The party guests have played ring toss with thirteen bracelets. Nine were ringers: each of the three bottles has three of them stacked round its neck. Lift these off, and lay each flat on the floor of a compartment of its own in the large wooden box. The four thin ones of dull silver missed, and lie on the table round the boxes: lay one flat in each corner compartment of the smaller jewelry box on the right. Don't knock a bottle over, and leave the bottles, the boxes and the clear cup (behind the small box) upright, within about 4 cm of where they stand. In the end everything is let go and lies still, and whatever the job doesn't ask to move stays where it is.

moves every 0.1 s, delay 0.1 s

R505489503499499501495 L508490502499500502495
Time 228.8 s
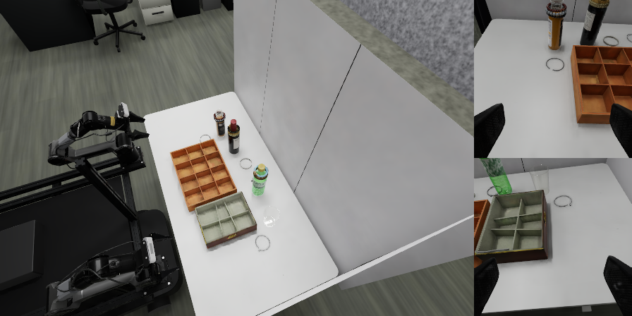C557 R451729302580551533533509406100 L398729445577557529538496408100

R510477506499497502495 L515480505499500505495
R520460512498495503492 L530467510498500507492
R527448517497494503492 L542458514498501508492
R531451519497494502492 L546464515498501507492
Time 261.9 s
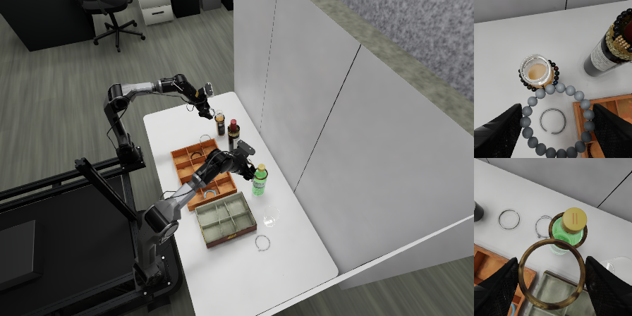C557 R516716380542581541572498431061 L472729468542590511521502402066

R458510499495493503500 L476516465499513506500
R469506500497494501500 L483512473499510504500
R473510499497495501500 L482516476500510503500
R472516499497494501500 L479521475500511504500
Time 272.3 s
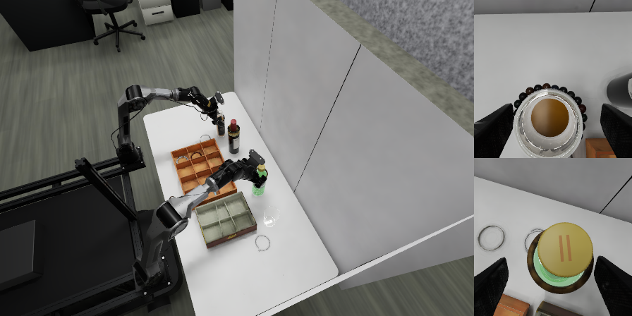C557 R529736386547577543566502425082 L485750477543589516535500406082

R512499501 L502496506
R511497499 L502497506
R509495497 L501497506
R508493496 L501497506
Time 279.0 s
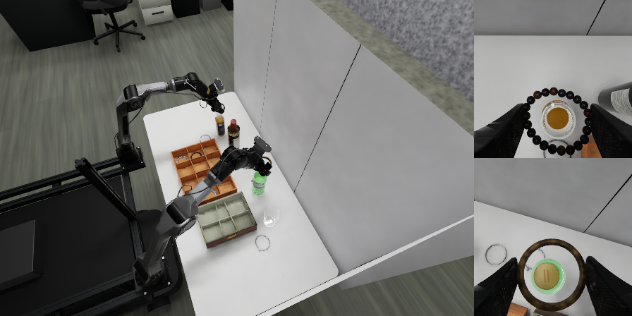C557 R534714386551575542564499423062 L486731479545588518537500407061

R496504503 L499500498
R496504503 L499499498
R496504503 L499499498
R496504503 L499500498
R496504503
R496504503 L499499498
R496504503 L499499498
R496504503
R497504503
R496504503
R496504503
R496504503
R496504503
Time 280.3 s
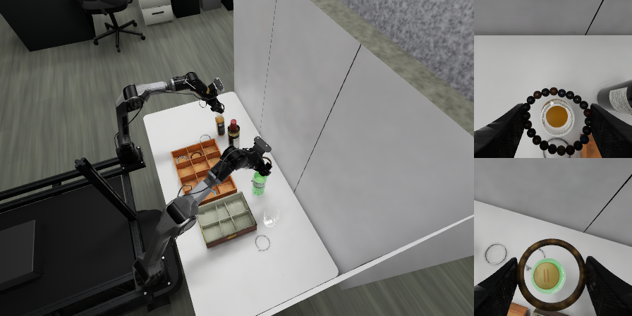C557 R534714385551575542564499423062 L485730479545588517537500407061

R497504503
R496504503
R484503499499497502500 L493501492499496502500
R472504496497495503500 L485501484498492503500
R461500495497493503500 L480500475497488503500
R456495497497492502500 L479500471498486504500
R455494497497492502500 L480499470498486504500
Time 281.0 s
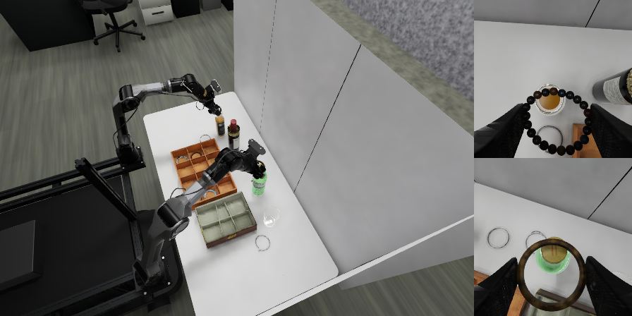C557 R526717383546579540567498426062 L481730473541589518544498410061

R454499500497492503500 L484503470497486504500
R454505502496492503500 L488506470497485504500
R454508503496492503500 L490509470497485505500
R456514506496493504500 L492518475498484505500
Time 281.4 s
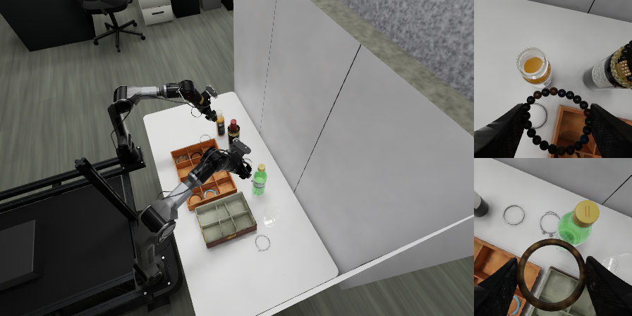C557 R511717382540582540573498432062 L476730463534592521557497418061

R459518507495493503500 L493525479498485505500
R461521507495493503500 L495531482498485505500
R474514505497496502500 L497525489499489504500
R476515505498496502500 L497530491499489505500
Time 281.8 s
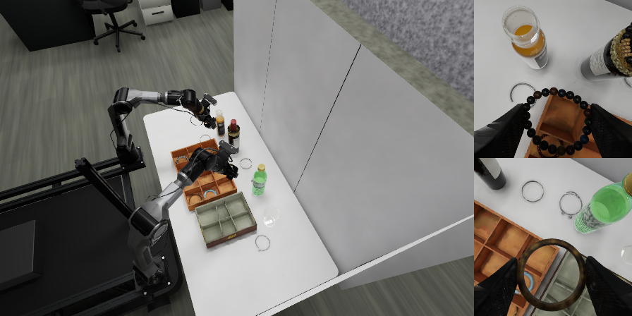C557 R497723384532587538579497439062 L474736455527594523570497428061

R473518507497496502500 L497535490498488505500
R468523507496495502500 L497541488498487505500
R476516506497496501500 L499531491499491504500
R476517506497496502500 L501530491499491503500
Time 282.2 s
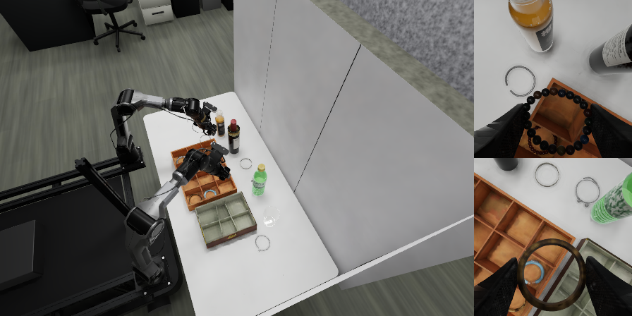C557 R488730385528589536582497443062 L472745451519596523579499438061

R473519507497495502500 L501531491499490502500
R468524507496494503500 L500537489499489503500
R476517506497496502500 L500529492499492503500
R476517505497496502500 L501523494500494502500
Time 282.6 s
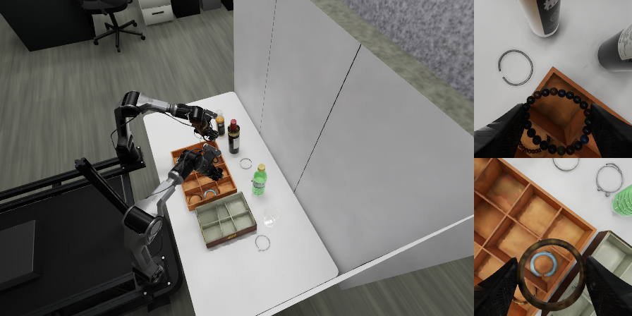C557 R480736387523591533586497449062 L471754448513597522585500448061

R473521506497496502500 L501519495500495501500
R468528507495495503500 L501520494500495502500
R476521506496496502500 L501517496500497502500
R476522506496496502500 L501512497
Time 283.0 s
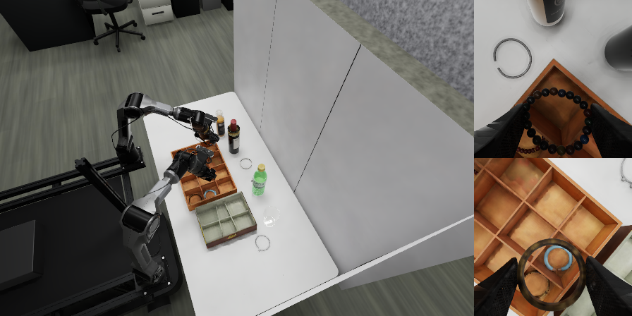C557 R471742389519593531588498453062 L471759447510597522588501453061

R472525506496495503500 L501508498
R468531506494494503500 L501507499
R475524504495496503500 L501507499
R477522504496497503500 L501507499
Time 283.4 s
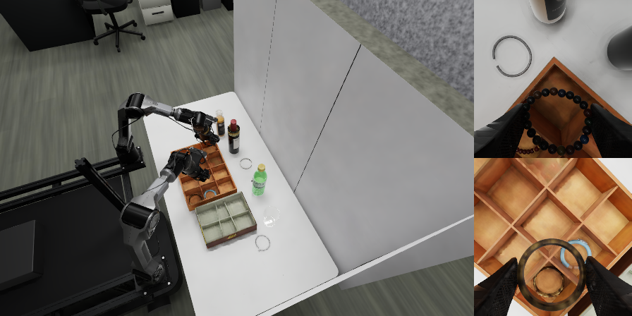C557 R463749391515595528591498459062 L471759447510597522589501454061

R478521504497497503500 L501507499
R477521504496497503500 L501507499
R478520504496497503500 L500505499
R481517503497498503500 L500503500
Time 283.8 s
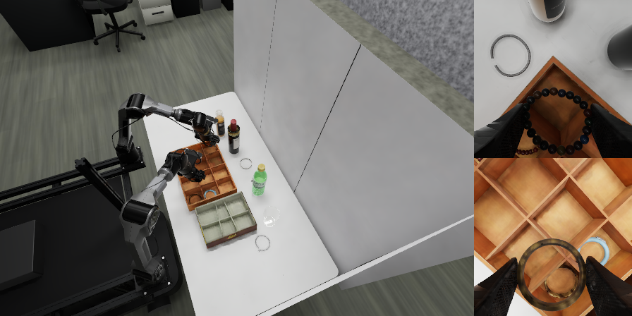C557 R457754392513596526593498463062 L471761446509597522589502454061

R487512501498499502500
R488511501
R489511501498499502500
R488512501498499502500
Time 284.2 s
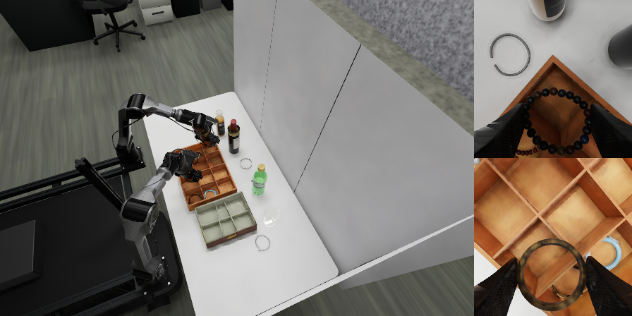C557 R454757393511596524593498464062 L471761446509597522589502454061

R488512501497499502500
R488511501498499502500
R489511500498499502500
R491508500
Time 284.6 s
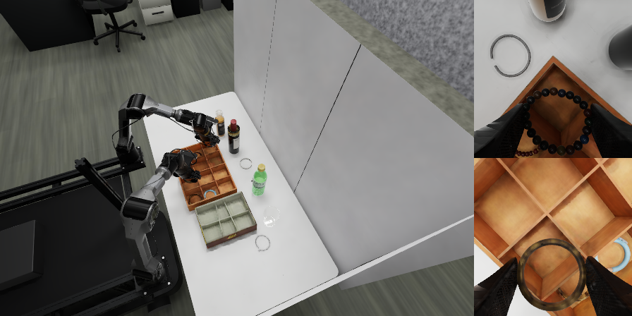C557 R451759394510597523594498466062 L471761446509597522589502454061

R493507499
R494506499
R495506499
R495506499
R495506499
R495505499
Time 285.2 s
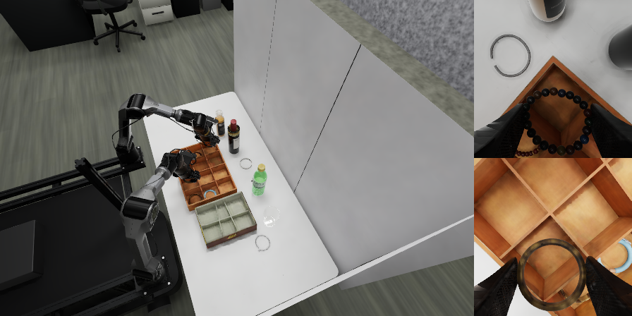C557 R451760394510597523594498467062 L471761446509597522589502454061

R495504499
R497503499
R498502499
R498502499
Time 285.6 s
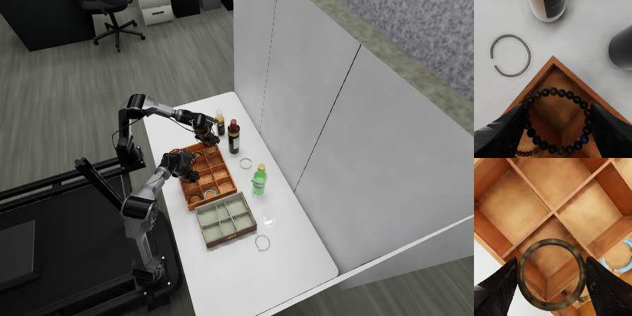C557 R450761394509597522594499467062 L471761446509597522589502454061

R498502499
R498501499
R499501499
R499501500
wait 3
R498511500 L500508499
R498521499 L500515498
R498525499 L500519498
R499525500 L500519499
R500521501 L501517500
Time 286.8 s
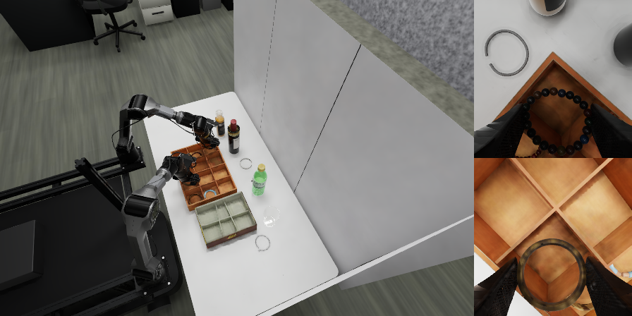C557 R449767393509597522594499466062 L471766446509597522589503454061

R500518501 L501516500
R500511500500500500514 L501510500500499499514
R500505500500500500505 L500505500500499499505
R500504498
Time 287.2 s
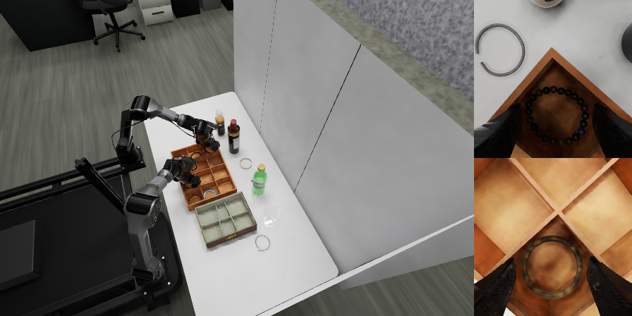C557 R449772394508597523594500465068 L470770446509597522589502454068

R500505497
R500504497
R500503497
R500503497
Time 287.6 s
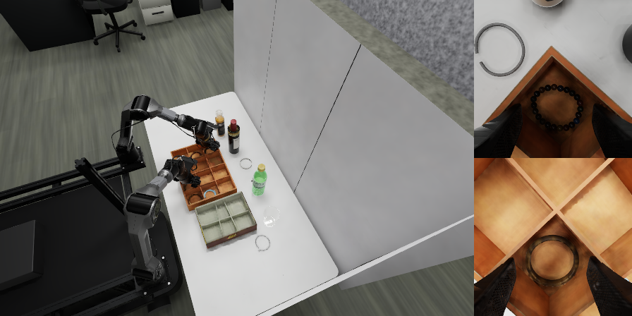C557 R449772394508597523593500464067 L471771446510597523589502455066

R500491498 L502487500
R501479500 L504475500
R510466492499498500495 L506457500501504499516
R519455486500497499495 L505443500502507498516
R527465477501496499492 L505452500502511496508
R533480471501496499492 L504467500502513496500
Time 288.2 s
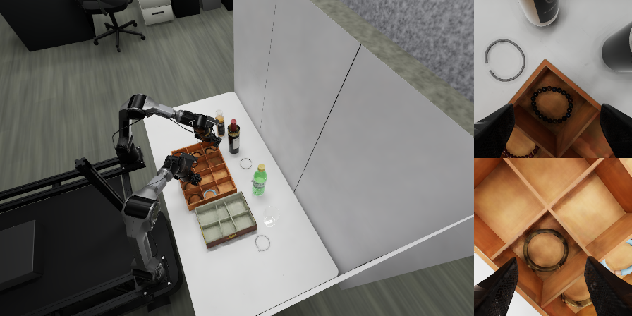C557 R452763392508597523594500467061 L473759446513596524587501451081

R534493467500496500492 L504479500503514496500
R524498475500497500492 L503487500502510497500
R524498477501496500492 L504487500503511496500
R527496476502496499492 L505486501503513495500
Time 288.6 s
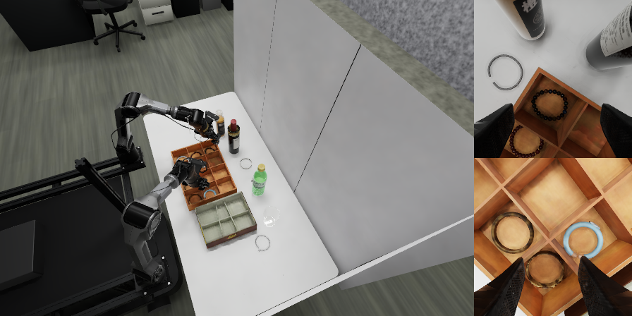C557 R462760383507597523595500470049 L474753446519595524580499440082

R532496472502496499492 L506484501504515495500
R525496479502497499492 L506487501503512496500
R524497478502496499492 L506487502503511495500
R527497476502496499492 L506486502503512495500
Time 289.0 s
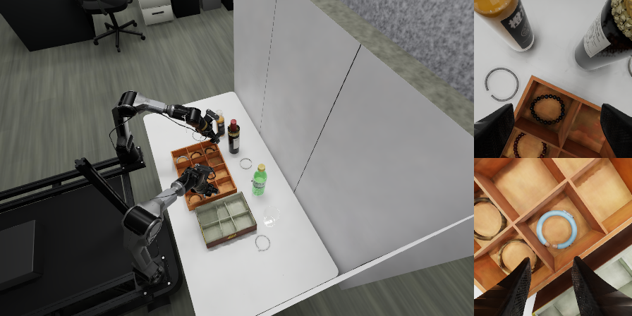C557 R470760375506597524596501473037 L476750446526594524571498430082

R532497471502496499492 L506483502504514494500
R524497478502497499492 L505486503503511495500
R523497478502496499495 L505486504503511495500
R526497476502496499500 L505485504503512495500
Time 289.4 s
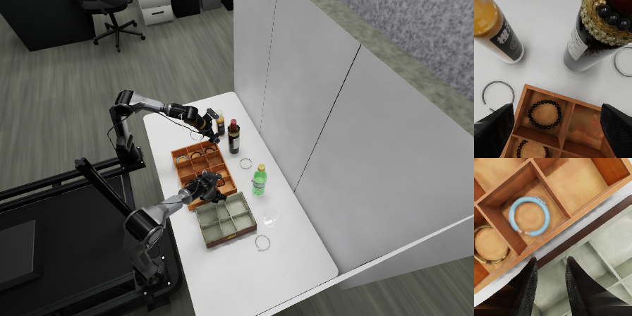C557 R479760367505596526597502476026 L477746445534591522561497421082

R531497471502496499500 L506483504504514494500
R523497477502497499500 L505486503502511495500
R522497477501496500500 L505487502502511495500
R524497474501496500500 L505486502502511495500
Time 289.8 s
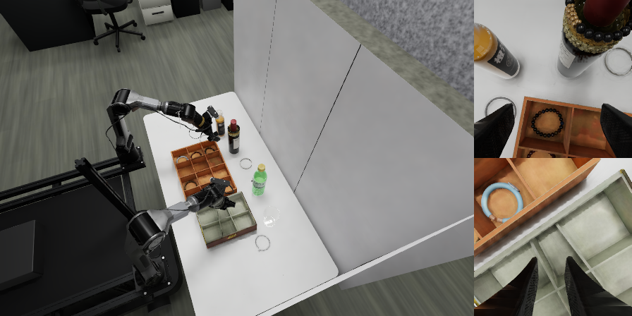C557 R488760360505596529598501479025 L479743446541589521549498413082

R529497470501496500500 L506484502502513494500
R522498478501496500500 L505486502502510495500
R522499478501496501500 L506485502502510494500
R524500475501496501500 L507484502502511494500
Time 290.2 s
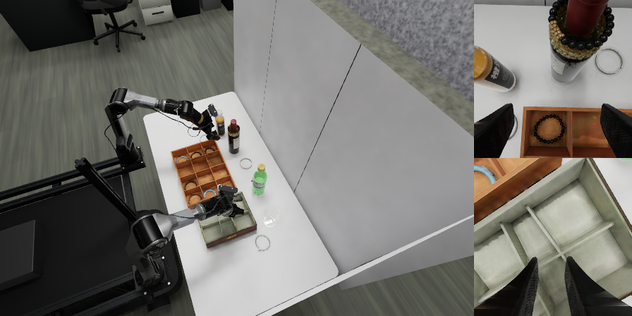C557 R497759352505595531598501482025 L480740446547587517537498407082

R529500471501496501500 L508481503502513494500
R520500477500496501500 L507484502502510495500
R521500478500496501500 L514479503502510494500
R523499475501496501500 L521472505502510493500
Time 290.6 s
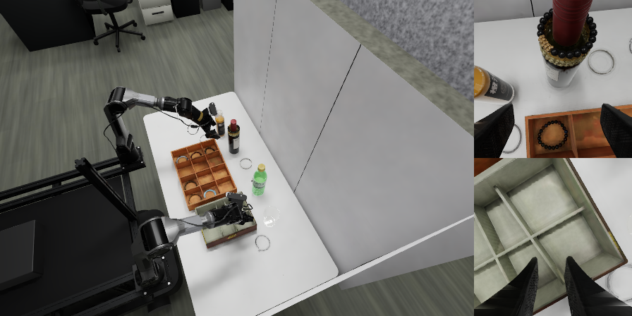C557 R506759344505595532599500484025 L482737446551585513525500403082

R528499471501496501500 L527467506502511493500
R521500477501496501500 L521477505501508495500
R520503478501496502500 L523488505500505498500
R522506476501495502500 L529495506
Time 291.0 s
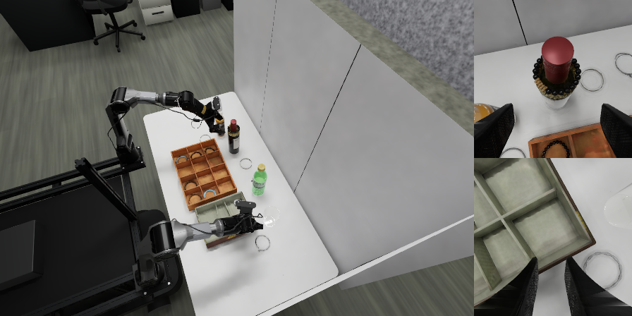C557 R515759336504594533599500487025 L490729448559580509514501401082

R527508472501495501500 L536496507500502501500
R518506479501496501500 L526497506
R510515486501497501500 L518498505
R505521492 L514499504
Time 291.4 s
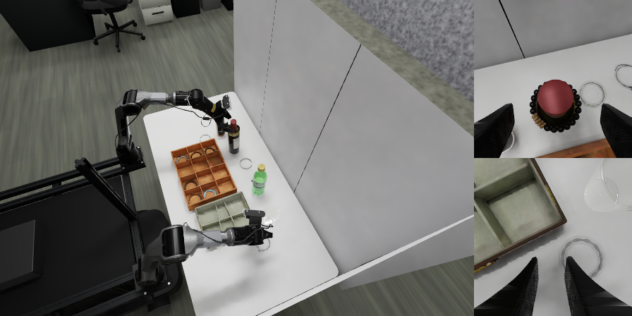C557 R523762329503594534600500490025 L500728449559580508512501401082

R504525494 L513499504
R504524494 L511499504
R503520494 L509499504
R501516496 L505498503
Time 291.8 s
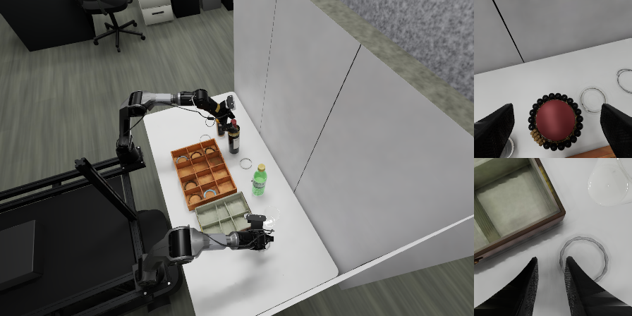C557 R524769327501594534600502492025 L504729449558581508512501401082

R500513497 L502498503
R499511498 L501497503
R499511498 L501497503
R499511498 L500497503
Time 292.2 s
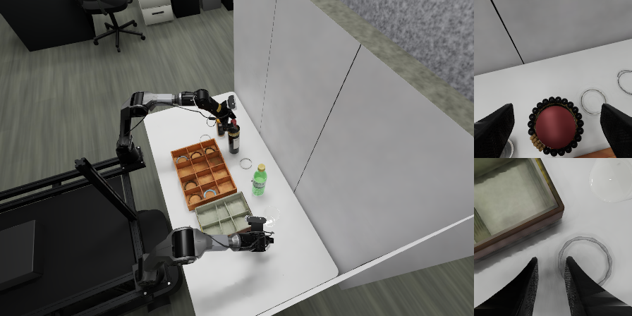C557 R524773327501594535600502492025 L505729449558581508512501401082

R498511497 L500497502
R498509497 L500497502
R498505497 L500498503
R499503498 L500497502
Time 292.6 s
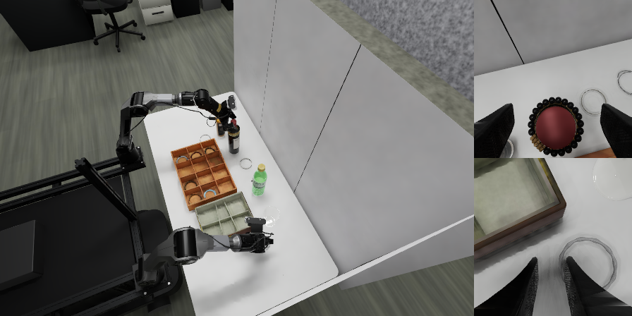C557 R524776327501594535600502492025 L505729449558581508512501401082

R498502498 L500497502
R498502498 L500497502
R498502498 L500497502
R498502498 L500497503
R498501498 L500498502
R499501498 L500499502
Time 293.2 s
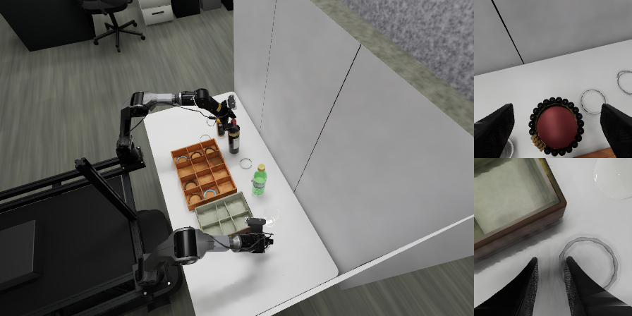C557 R524776327501594535600502492025 L505729450558581508512501401082

hold
hold
hold
hold
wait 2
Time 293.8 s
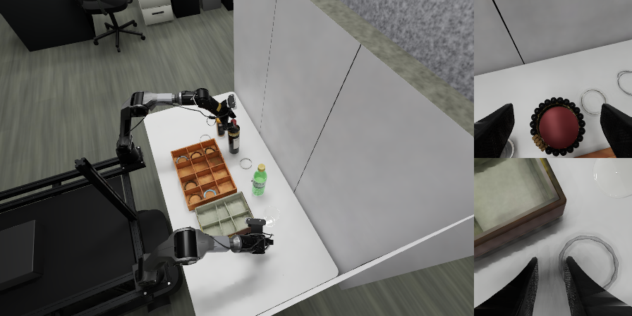C557 R524777326501594535600502492025 L505729450558581508512501401082

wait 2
R504509499500499500500 L499508499
R509518498500498500500 L498518499
R509521498 L497523499
R507518499 L498522498
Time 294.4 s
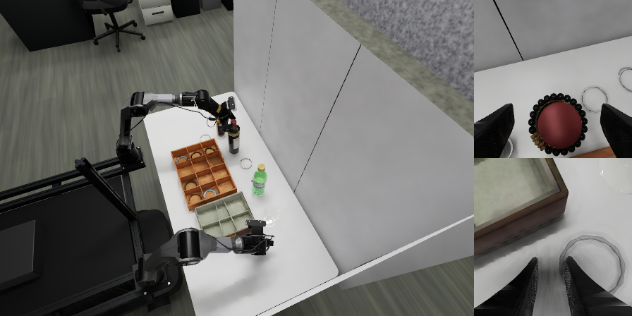C557 R524781326499594535600504494025 L504733450557582507512500401082

R505509500 L500511499
R504506500 L501502500500500497500
R502506500500500500495 L501496500500500497500
R501506499500500500495 L501496500
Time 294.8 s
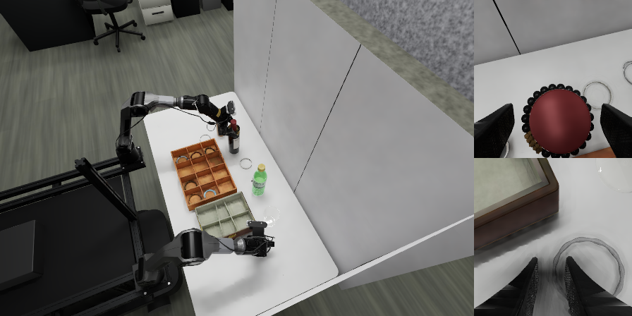C557 R526782326500593536600502494024 L503738450557582507512500401082

R500506499500500501492 L501495500
R499506499499500501492 L500495500
R498506499499500501493 L500495500
R498506499499500501494 L500495500
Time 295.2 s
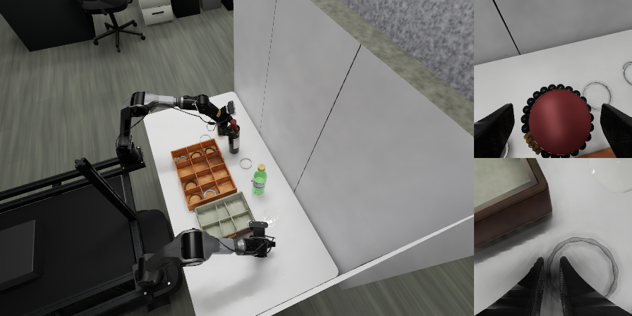C557 R527782326502593536600500494013 L504738450557582507512500401082

R497506499499500502495 L500495500
R496506500499499502495 L500495500
R495506499499499502495 L501496500
R495506499 L501497500
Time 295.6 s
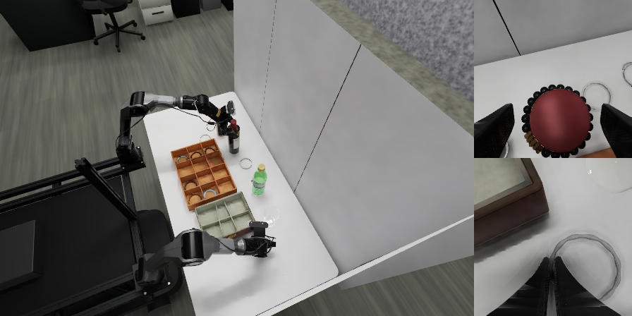C557 R528783326503593536600500493005 L503738450558581507512500401082

R495506500 L500497500
R495506499 L500497500
R495497499499499503506 L501497500
R495489500 L501497500
R495485499 L501497500
R498484499 L501497500
R500482499 L500497500
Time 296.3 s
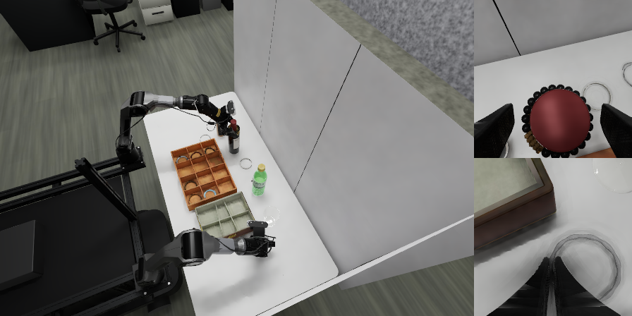C557 R526781326499593536600503494005 L503738450558581507512500401082

R501481499 L500497500
R501482499 L500498500
R501483499
R501484499
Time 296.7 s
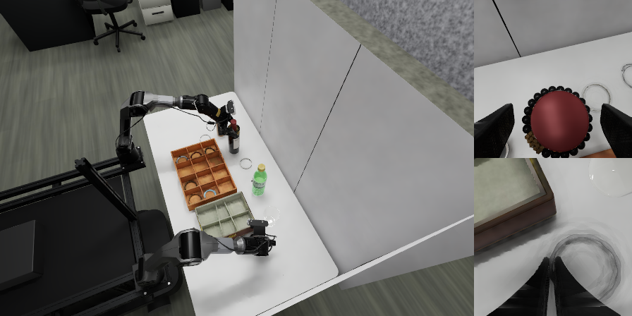C557 R526778326499593536600503494005 L504737450558581507512500401082

R501484499
R501486499
R501488499
R501491499
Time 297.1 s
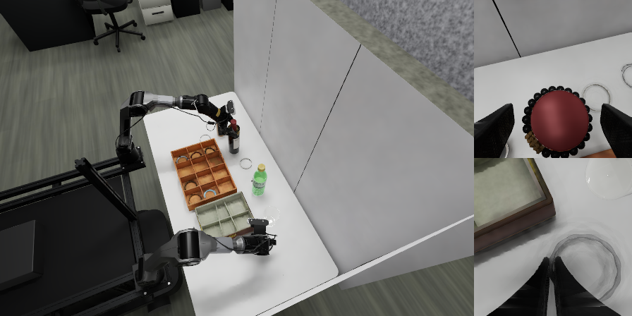C557 R526775326499593536600503494005 L504737450559581507512500401082

R501492499
R501492499
R501492499
R501492499
R500494500
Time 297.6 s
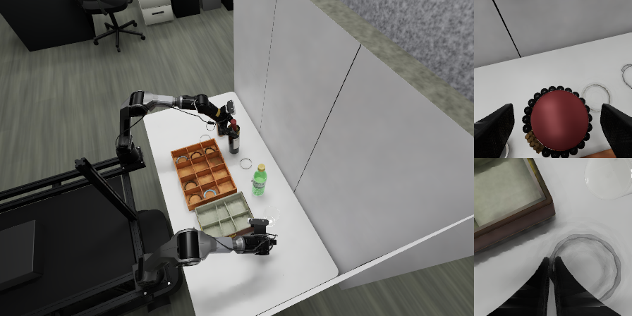C557 R527774326499593536600503494005 L504737450559581507512500401082

R500497500
hold
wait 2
R500487501 L500500500500500500495
R500474501 L500500500500500500495
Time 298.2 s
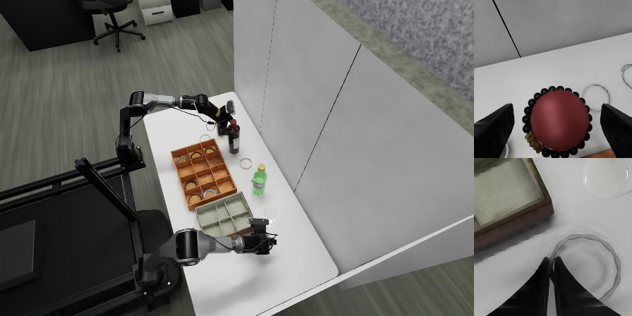C557 R527773326500594535600503494005 L504737450559581507512500401081

R493466508500503499500 L500500500500500500492
R486465515500505499500 L500500500500500500492
R483472518500505500500 L500500500500500500492
R476487523500507501500 L500500500500500500492
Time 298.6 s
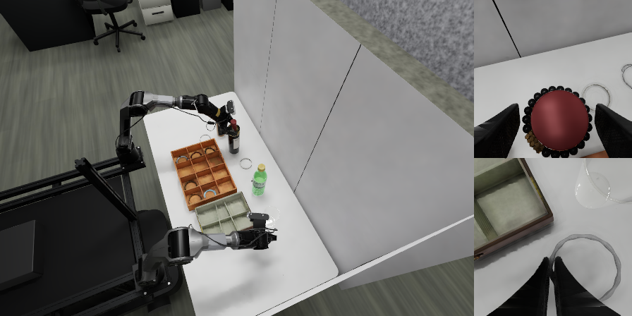C557 R526762328503593535600500491005 L504737450559581507512500401070

R472498527499508502500 L500500500500500500492
R470505531499510502500 L500500500500500500492
R482504523500508500500 L500500500500500500492
R482504522500508499500 L500500500500500500495
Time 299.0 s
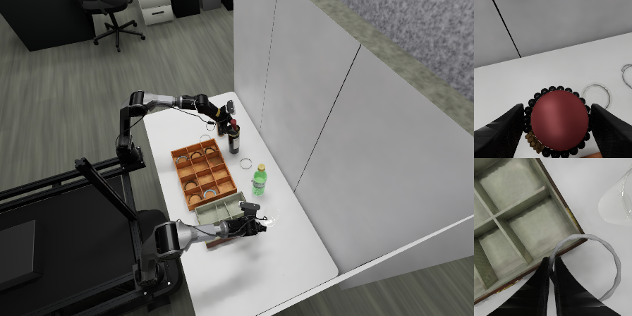C557 R516759337503594534598503483005 L504737450559581507512500401062

R479504525500509499500 L500500500500500500495
R477504527499510499500 L500500500500500500506
R479504526500509499500
R482503523500508499500
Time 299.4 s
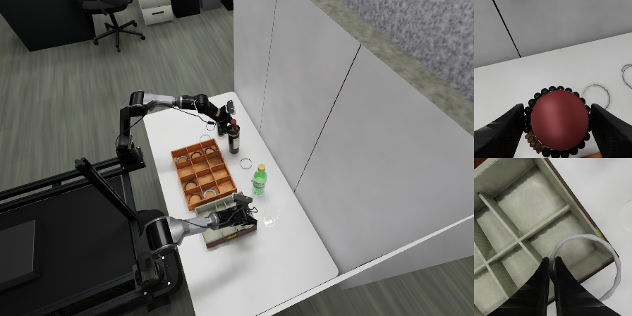C557 R508760345505594533596504474005 L504737450559581507512500401062

R490503514500505498500 L500488500
R496502507500503498500 L500476500
R500502502 L500467500
R502502501 L499466499
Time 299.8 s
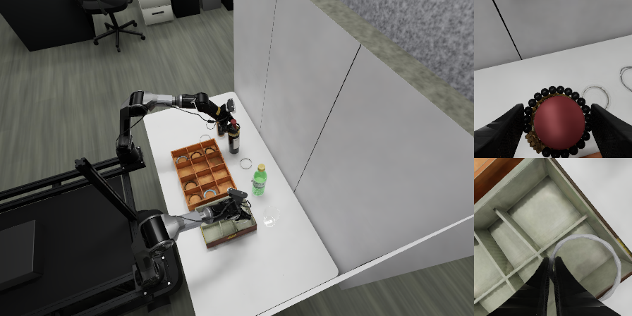C557 R504760350508594532595503469005 L504733450559580507512500401062

R502502500 L498471499
R501502500 L497477499
R501502500 L497483499
R502502500 L498487498
